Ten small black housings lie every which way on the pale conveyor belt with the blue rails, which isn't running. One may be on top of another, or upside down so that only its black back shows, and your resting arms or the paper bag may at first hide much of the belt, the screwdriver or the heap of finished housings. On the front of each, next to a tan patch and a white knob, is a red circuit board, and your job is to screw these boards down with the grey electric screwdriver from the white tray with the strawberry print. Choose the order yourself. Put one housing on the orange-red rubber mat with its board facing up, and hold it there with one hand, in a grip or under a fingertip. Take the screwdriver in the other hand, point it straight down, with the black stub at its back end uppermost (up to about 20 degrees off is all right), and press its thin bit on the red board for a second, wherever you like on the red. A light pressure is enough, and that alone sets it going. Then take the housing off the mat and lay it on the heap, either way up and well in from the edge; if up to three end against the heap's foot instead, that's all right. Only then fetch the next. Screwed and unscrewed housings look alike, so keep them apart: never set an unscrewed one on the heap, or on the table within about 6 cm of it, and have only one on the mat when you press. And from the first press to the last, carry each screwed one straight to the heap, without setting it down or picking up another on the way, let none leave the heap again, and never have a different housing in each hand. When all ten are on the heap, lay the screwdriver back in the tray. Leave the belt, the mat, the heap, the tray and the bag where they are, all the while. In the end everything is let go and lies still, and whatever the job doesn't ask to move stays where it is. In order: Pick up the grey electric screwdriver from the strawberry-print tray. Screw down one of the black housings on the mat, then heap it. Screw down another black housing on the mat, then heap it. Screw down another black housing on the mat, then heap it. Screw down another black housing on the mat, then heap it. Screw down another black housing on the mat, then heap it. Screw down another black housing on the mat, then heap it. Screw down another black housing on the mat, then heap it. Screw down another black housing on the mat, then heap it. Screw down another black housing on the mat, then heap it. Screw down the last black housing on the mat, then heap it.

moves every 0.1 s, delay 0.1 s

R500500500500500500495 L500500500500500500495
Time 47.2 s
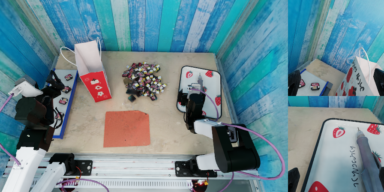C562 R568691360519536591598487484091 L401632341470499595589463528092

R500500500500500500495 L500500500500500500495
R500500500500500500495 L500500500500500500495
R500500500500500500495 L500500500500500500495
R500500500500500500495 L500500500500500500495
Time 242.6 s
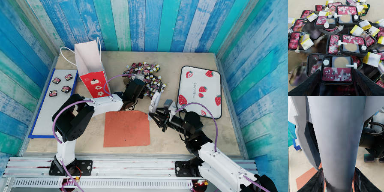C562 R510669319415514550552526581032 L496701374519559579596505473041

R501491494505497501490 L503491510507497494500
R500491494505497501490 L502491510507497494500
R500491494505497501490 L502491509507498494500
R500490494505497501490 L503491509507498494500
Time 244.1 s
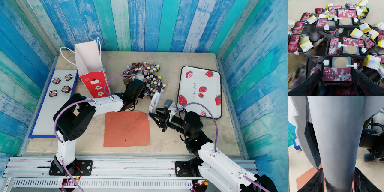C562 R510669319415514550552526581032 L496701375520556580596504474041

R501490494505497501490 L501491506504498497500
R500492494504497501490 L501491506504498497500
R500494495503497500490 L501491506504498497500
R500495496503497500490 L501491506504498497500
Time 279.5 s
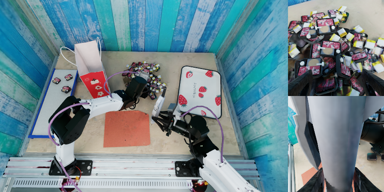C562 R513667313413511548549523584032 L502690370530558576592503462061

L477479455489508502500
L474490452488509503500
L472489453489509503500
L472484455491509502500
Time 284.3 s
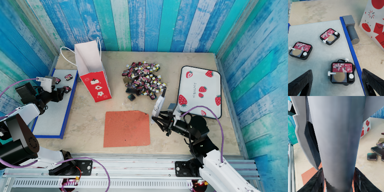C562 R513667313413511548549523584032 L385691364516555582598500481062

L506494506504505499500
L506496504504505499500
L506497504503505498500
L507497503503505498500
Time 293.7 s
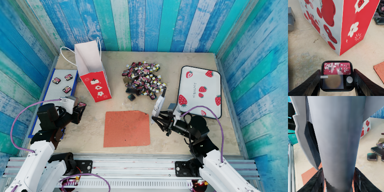C562 R513667313413511548549523584032 L424689334530554578594498465040

L531494499508505497500
L532491502509504497500
L536491503509505497500
L537488506509505497500
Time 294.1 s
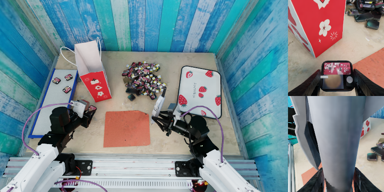C562 R513667313413511548549523584032 L437692330541552575589497454040

L536486509509505496500
L537487510508505496500
L524485510508502496500
L526482510509502496500
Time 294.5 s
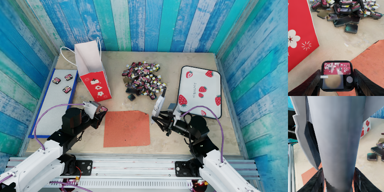C562 R513667313413511548549523584032 L451693330550550571583496444040

L530478511511502496500
L541481509510505496500
L529479511509503496500
L529475513511502495500
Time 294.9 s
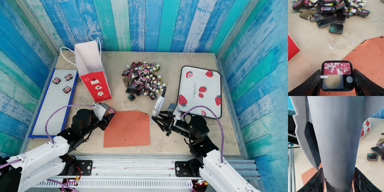C562 R513667313413511548549523584032 L461696328555550567578497438040

L535472514511503494500
L546477511510505494500
L533477512509503494500
R495491509505502503490 L532478512509502494500
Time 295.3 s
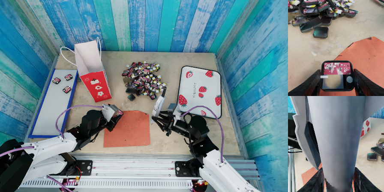C562 R513667313413511548549523584032 L470698327559550563574498433040

R489482518510503506490 L535481511509503494500
R487476522513504508490 L540485508508504494500
R481480529512505508490 L533489508507503495500
R477482532512505509490 L527490509507502494500
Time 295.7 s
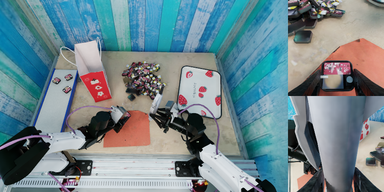C562 R510667318413509549549521585032 L480702326564550559568499427040

R480480528512505509490 L521487511507500494500
R481489525509504508490 L515491510506500494500
R481496523506504506490 L510494509506499495500
R477504523503503505490 L507498508505499495500
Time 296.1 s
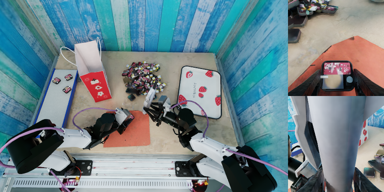C562 R503668326414504550550518585032 L484706325565550558566499425040

R477514520500502502490 L504503505504499497500
R480516515499502501490 L501505503503499498500
R483515512498502501490 L500505502503499498500
R486512509498501501490 L500504503503499499500
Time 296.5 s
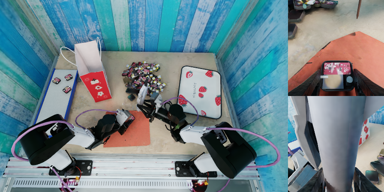C562 R495675332413507549550520584032 L485710325565550557566499425040

R491506506 L501498504503499498500
R492506503499502501490 L499500502
R492507500500501501490 L498503501
R491509498499501500490 L497505500501499501500
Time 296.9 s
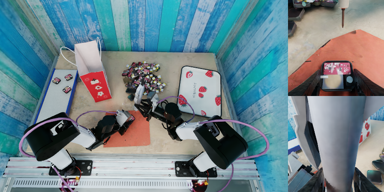C562 R492678334413509549549521584032 L485711325566548558566500425040

R492510499 L497507500
R493508499499501500490 L496509499499499503500
R493508500 L495511499499499503500
R494508500499501500490 L495513498498499504500
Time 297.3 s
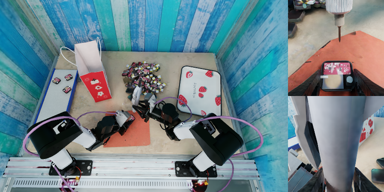C562 R490681333413511547549522585032 L485711325567546559566500425040

R494508499 L494514498498499504500
R496505499 L494514498497499505500
R497504500 L494514498497499505500
R499502500 L494514497497499505500
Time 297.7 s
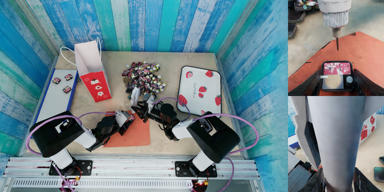C562 R488682333412512547548522585032 L485711325567544559566500425041

L494514497497499505500
L494514498497499506500
R499502500 L494514498496499506500
R499502500 L494514498496499506500
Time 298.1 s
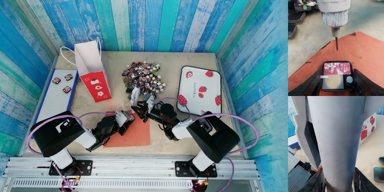C562 R488682333412512547548522585032 L485711325567544559566500425041

R499502500 L494514498496499506500
L494514497496499506500
L494514497496499506500
R500502499 L494514498496499506500
R500502499 L494514498496499506500
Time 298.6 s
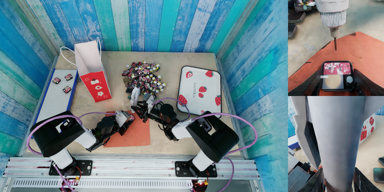C562 R488682333413511548549522585032 L485711325567544559566500425041

R500502499 L494514498496499506500
R500502499 L494514497496499506500
R500503499 L494514497496499506500
R500503499 L494514497496499506500
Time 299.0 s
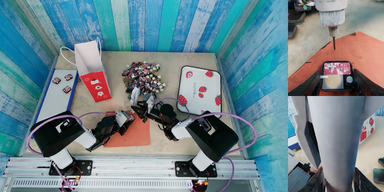C562 R488682333413511548549522584032 L485711325567544560566500425041

R500503499 L494514498496499506500
R500502499 L494514497496499506500
R500502499 L495512498497499505500
R500502499 L495512498497499505500
R500502499 L495512498497499505500
R500503499 L494512498497499505500
R500502499 L494513498496499505500
R501502499 L495512498497499505500
R501502499 L495512498497499505500
R501502499 L495512498497499505500
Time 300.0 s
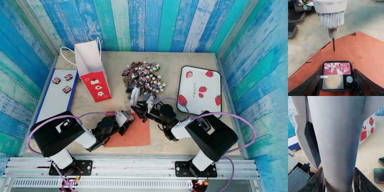C562 R488682333413511548549522584032 L485711325567544560567500425041

R498508497498499499490 L495512498497499505500
R495515495498498498490 L495512498497499505500
R494520495497498498490 L495512498497499505500
R495521496498499498490 L495512498496499504500
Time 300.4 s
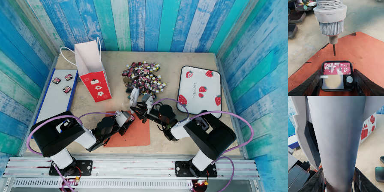C562 R487685332413512547549523584032 L485711325567544560567500426041

R500518497497500498490 L495512498496499504500
R502514497497500498490 L495512498496499504500
R504515496496500496490 L495512498497499505500
R504519495495500495490 L495512498497500505500
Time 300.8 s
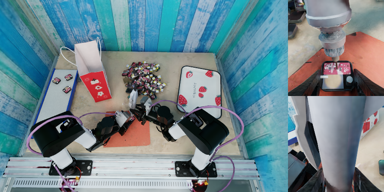C562 R486689332412514546548524584032 L485711325567544560567500426041

R505521494494500495490 L495512498497499504500
R505524494493500494490 L495512498497499504500
R506527493492500493490 L495511498497499504500
R507530492491500492490 L495511498497499504500
R507531492491500492490 L495511498497499504500
R507531492491500492490 L495511498497499504500
R507531492491500492490 L495511498497499504500
R507531492491500492490 L495511498497500504500
R507531492491500492490 L495511498497500504500
R507530492491500492490 L495511498497499504500
R507530492491500492490 L495511497497500504500
R506529492491500492490 L495511498497500504500
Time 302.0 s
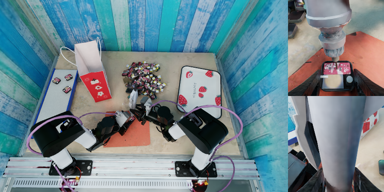C562 R486689332412514546548524584032 L485711325567544560567500426041

R506529492490500492490 L495511498497499504500
R506529492490500492490 L495511498497500504500
R506529492491500492490 L495510498497500504500
R506529492491500492490 L495510498497500504500
R506529492491500492490 L495511497497500504500
R506529492491500492490 L495511497497500504500
R506529492491500492490 L495510497497500504500
R506528492491500492490 L495510498497500504500
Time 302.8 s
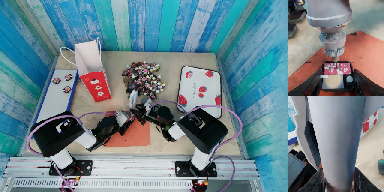C562 R486689332413514547548524584032 L485711326567545560567500426041

R506528492490500492490 L495510498497500504500
R506528492490500492490 L495510498497500504500
R506528492490499492490 L495510497497500504500
R506528492490499492490 L495511497497500504500
R506528492491499492490 L495510497497500504500
R504513496495500496490 L495510498497500504500
R502499500499501500490 L495510498497500504500
R501487503502502503490 L495511497497500504500
R502473507505503506490 L495510497497500504500
R504458510509504508490 L495510497497500504500
R504452511511504509490 L495511498497499504500
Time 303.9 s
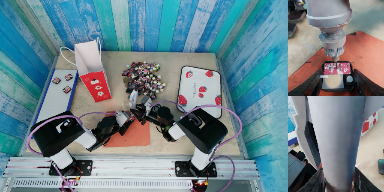C562 R486689332413514547549524584032 L485711326567545560567500426041

R511447509511504509490 L495510498497500504500
R516441505511503509490 L495510498497500504500
R526446497507502507490 L492504496493500508500
R531455488504500504490 L490497495489500512500
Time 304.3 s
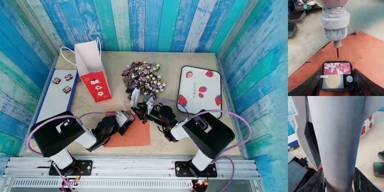C562 R489684333414512550552524582032 L485711326566545560567500426041

R528464480502498502490 L490484499490498511500
R523472474500495501490 L491472503493497507500
R518475474500494501490 L497461511498496502500
R517475477501494502490 L505453525502494498500
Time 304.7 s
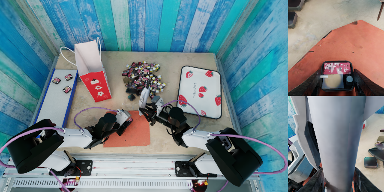C562 R499679328416515552554525580032 L482710323558561554567501426041

R516474479503495503490 L511447536505491495500
R515473480505495503490 L513445542507490493500
R511471484506495504490 L515445545508489492500
R508469488508496504490 L516448548508488491500
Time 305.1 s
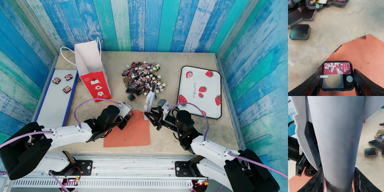C562 R505677322416518551554528580032 L483702330552564557572502431041

R506469490509496504490 L517451550508487492500
R503472492509496504490 L513461539507490492500
R502472494510496504490 L512462540507490492500
R501473495510496504490 L514460544507489492500
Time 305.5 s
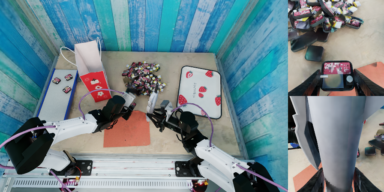C562 R508675320415518550553529580032 L486696340546564562579504438041

R502471495511497505490 L518455552508488492500
R502469494512497505490 L519454556509488491500
R502469494512496505490 L518457556509488491500
R502470495511496505490 L516461554508488492500
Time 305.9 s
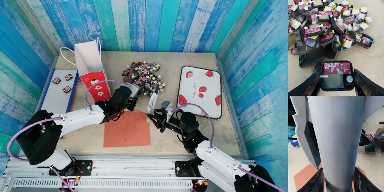C562 R508675319415518550553529579032 L491691352539563567584505446041

R502471494511496504490 L516464554508488493500
R501472493511496504490 L516464555508488493500
R501471493511496504490 L515465555508489493500
R501472494511496504490 L515468555508489492500
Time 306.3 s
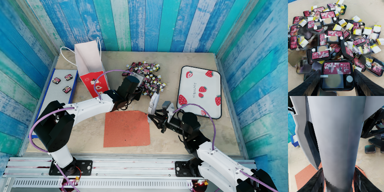C562 R509675318415518550553529580032 L496688366531563571589506455041

R502472494510496504490 L515470555508490492500
R502472494511496504490 L515471552509490492500
R502471493511496504490 L516475551510491491500
R502470493511496504490 L515477549510492490500
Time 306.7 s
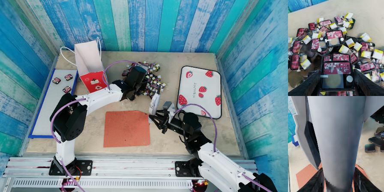C562 R510674318415519550553529579032 L500687378526563574592506462041

R501471494511496504490 L512477540510494490500
R501471494511496504490 L508483530510496490500
R501471494511496504490 L507486523511497490500
R501470494512496504490 L509487521512498490500
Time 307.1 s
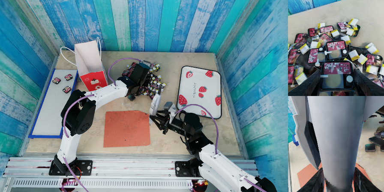C562 R511674317415519549553530579032 L503691386522562575594506467041

R501470495512496504490 L509484521512498489500
R500471496512496504490 L508485518511498490500
R499472496512496504490 L507485516511499490500
R499471496512496504490 L506486515510499491500
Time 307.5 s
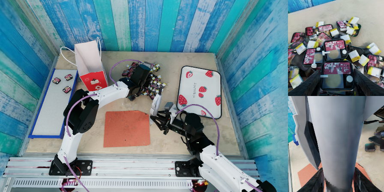C562 R512674316415519549553529580032 L504694387523561576594506467041

R499471496512496504490 L506487515510499491500
R499471496512496504490 L507487515510499491500
R499470497512497505490 L507487514510499491500
R499469497512497505490 L507486514510499491500
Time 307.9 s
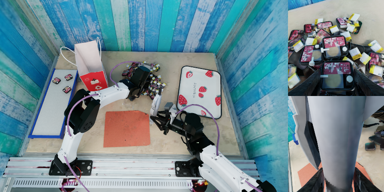C562 R512674316415520549553529580032 L504697387522561576594506467041

R499469497512497505490 L507483514510499491500
R499469497512497505490 L507480515510499491500
R499470497512497505490 L507478515510499491500
R499470497512497505490 L507478515510499491500
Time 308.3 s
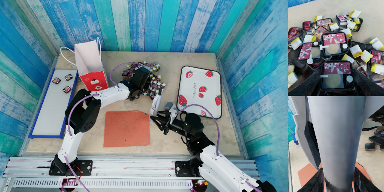C562 R512673316415519549553529580032 L504698387522561576594506467041

R499473498511497504490 L507478515510499491500
R499476498510497504490 L507478515510499491500
R499476499510497503490 L507478515510499491500
R498476499510497503490 L507478515510499491500
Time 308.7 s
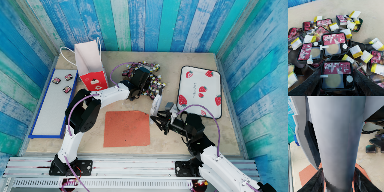C562 R512672316415518549552528581032 L504698387523561576594506467041

R498476499510498503490 L506479514509499492500
R498476499509498504490 L505481512508499493500
R498477499509498504490 L504485510506499494500
R499476499509498504490 L503486509506499495500
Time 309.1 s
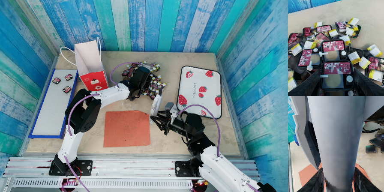C562 R512672316414518549552528581032 L505696388524558578594504468041

R499477499509498504490 L503487509506499495500
R498476499509498504490 L503486509506499495500
R498476499509498504490 L503487508505499495500
R498477499509498504490 L503488508505500495500
R499477499509498504490 L503488508505500495500
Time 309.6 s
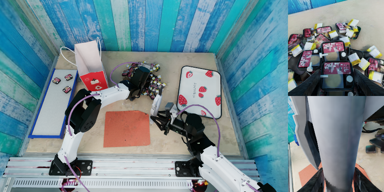C562 R512672316414518549552528581032 L505696389524557578595504468041

R499476499509498504490 L503488508505500495500
R498476499509498504490 L503488508505500496500
R498476499509498504490 L503488507505500496500
R498477499509498504490 L503489506504500496500
R499476499509498504490 L503490505504500496500
R499476499509498504490 L503490505504500497500
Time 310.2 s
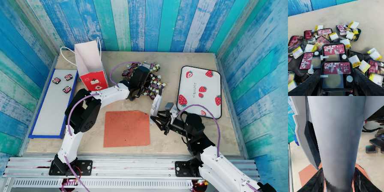C562 R512672316414518549552528581032 L505695389525556579595503468041

R498476499509498504490 L503491505504500497500
R498477499509498504490 L503491505504500497500
R498477499509498504490 L503491505504500497514
R499476499509498504490 L503491505503500497513
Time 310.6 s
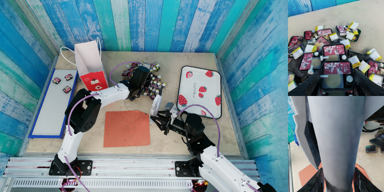C562 R512672316414518549552528581032 L505695389525556579595503468043

R499476499509498504490 L502491505503500497508
R498476499509498504490 L502492505503500497500
R498476499509498504490 L502492505503500497500
R498476499509498504490 L502491504503500497500
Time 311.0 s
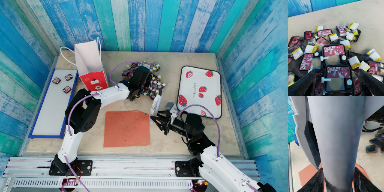C562 R512672316414518549552528581032 L505695390525556579595503468053

R499477499509498504490 L504468502503502497500
R499476499509498504490 L505445499502503496500
R498478499509498503490 L502441485499507498500
R498479500508498503490 L500436472497510499500
R498480500508498503490 L498437462496512499500
